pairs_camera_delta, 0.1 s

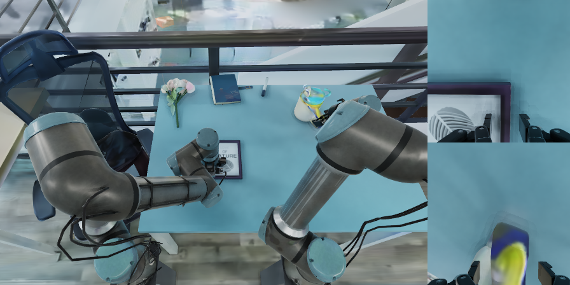R 506 -120 1176, -16 4 99, -78 60 -16, 75. L -16 109 1099, 1 40 92, -100 1 1, 38. Camera 1012, 0 -54 -84

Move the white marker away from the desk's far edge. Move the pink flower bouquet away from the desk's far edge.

R: position x=+0 y=+0 z=-3 grip=-1 | L: position x=+0 y=+0 z=-2 grip=-1
